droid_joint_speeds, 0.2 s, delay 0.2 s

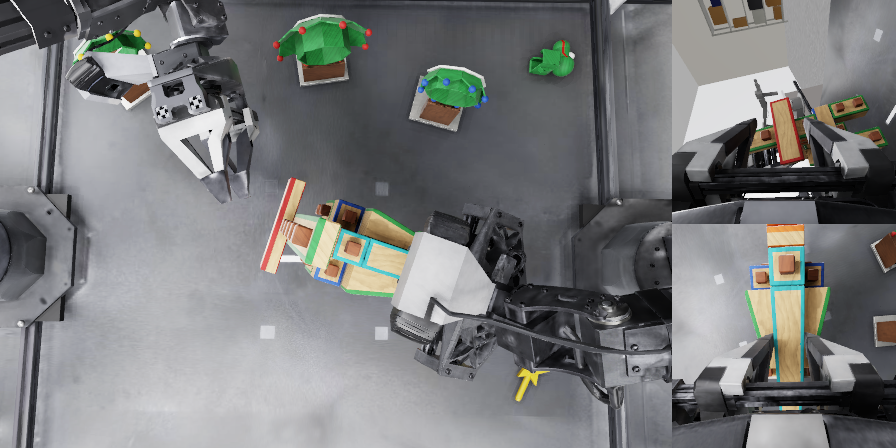R joints 12 -15 27 -24 54 38, -6 -94 215, 21 48 -85, 95 -30 7, 31. L joints 40 17 9 -69 106 -140, 68 91 248, -94 -27 -19, 23 -10 -97, 52. Camera -7 -11 712, 9 -1 -100, 2 -100 1

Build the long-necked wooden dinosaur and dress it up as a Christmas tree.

[-0.49, -0.15, 0.11, 0.75, -0.06, -1.43, 1.00, 0.00, 0.00, 0.00, 0.00, 0.00, 0.00, 0.09]
